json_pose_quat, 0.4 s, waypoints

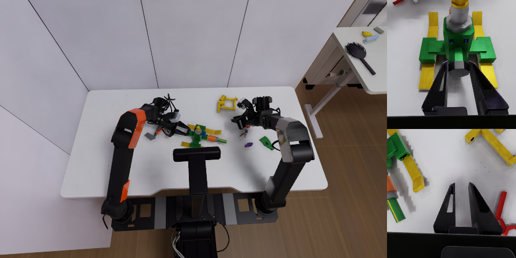R 384 -214 60, 46 56 -69, 64 -75 -17, 19. L 332 19 43, -28 -88 -38, -95 30 0, 29. Camera -144 24 921, 49 -3 -87, -5 -100 1
{"right": {"position": [0.384, -0.214, 0.060], "rotation": [0.208, -0.873, -0.288, -0.335], "gripper": 0.019}, "left": {"position": [0.332, 0.019, 0.043], "rotation": [0.449, 0.491, -0.670, 0.329], "gripper": 0.029}}

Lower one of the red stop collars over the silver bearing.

{"right": {"position": [0.407, -0.291, 0.040], "rotation": [0.194, -0.907, -0.149, -0.343], "gripper": 0.017}, "left": {"gripper": 0.023}}
